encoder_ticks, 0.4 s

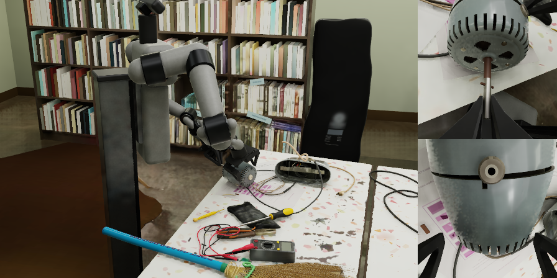R joints -11 54 -67 -130 -56 46 -43, 373 -69 79, 39 18 -90, 86 28 43, 90. L joints 16 65 -23 -122 26 15 -41, 332 91 56, 11 -82 -57, -87 -36 35, 8. Torso joints 689. Base. Camera -393 -1579 826, 35 87 -34, 93 -38 0
1919,2666,1281,571,1411,2570,1564,90,2228,2782,1783,661,2345,2223,1582,8,689,0,0,2048

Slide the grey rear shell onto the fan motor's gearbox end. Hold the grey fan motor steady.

1918,2677,1285,564,1416,2570,1564,90,2228,2782,1783,661,2345,2223,1582,0,689,0,0,2048
